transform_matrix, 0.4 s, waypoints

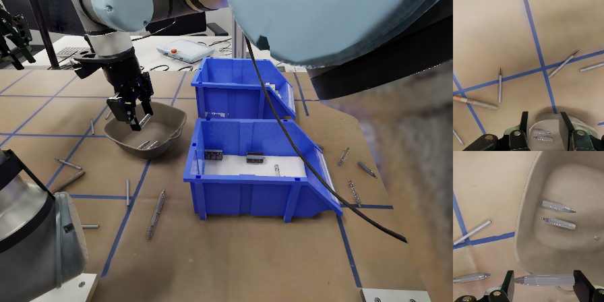R 446 223 143, -1 -10 -99, 98 -20 1, 63. L 530 522 254, 0 -23 -97, 97 -26 6, 34. Camera -68 -18 508, 74 5 -67, 5 -100 -2
right matrix: 0.200 0.980 -0.007 0.446 0.974 -0.199 -0.103 0.223 -0.102 0.014 -0.995 0.143; gripper: 0.063
left matrix: 0.262 0.965 -0.004 0.530 0.940 -0.256 -0.227 0.522 -0.220 0.056 -0.974 0.254; gripper: 0.034

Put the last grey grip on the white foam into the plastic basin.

right matrix: 0.322 0.947 -0.016 0.492 0.943 -0.322 -0.081 0.254 -0.081 0.011 -0.997 0.092; gripper: 0.049
left matrix: 0.262 0.965 -0.005 0.530 0.939 -0.256 -0.228 0.522 -0.221 0.055 -0.974 0.254; gripper: 0.033
